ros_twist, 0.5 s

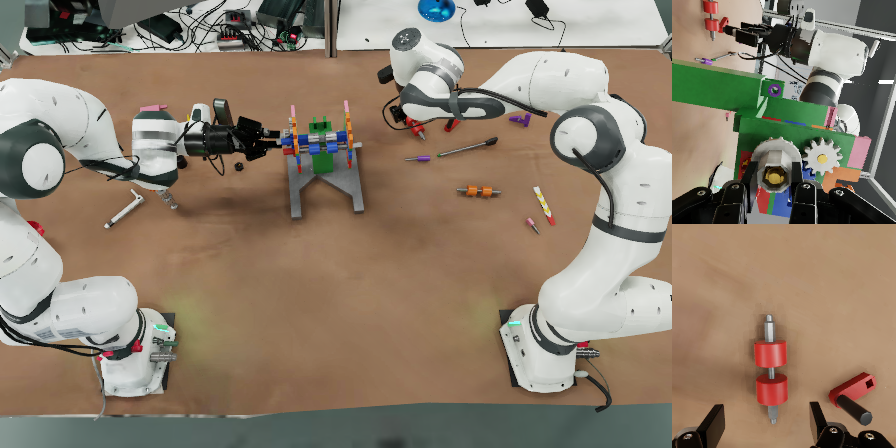R 642 -246 92, 12 -23 -97, 41 -87 26, 72. L 450 152 254, 0 -100 2, 18 2 98, 27. Camera -177 3 1172, 39 0 -92, -1 -100 0

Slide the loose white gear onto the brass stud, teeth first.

right_twist: {linear: {x: 0.000, y: 0.000, z: 0.000}, angular: {x: 0.00, y: 0.00, z: 0.00}}
right_gripper: {position: 0.072}
left_twist: {linear: {x: 0.000, y: -0.001, z: 0.000}, angular: {x: -0.01, y: -0.01, z: 0.00}}
left_gripper: {position: 0.000}
